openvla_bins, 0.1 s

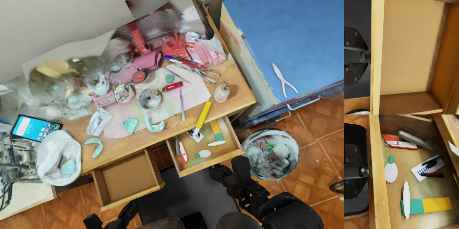R 174 227 795, -37 -11 92, 90 -28 33, 20. L -160 382 818, 31 -28 91, 81 -42 -41, 24. Camera 769, -16 -17 -97

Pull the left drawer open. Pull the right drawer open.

129 129 128 128 128 128 0 129 129 128 128 128 128 0
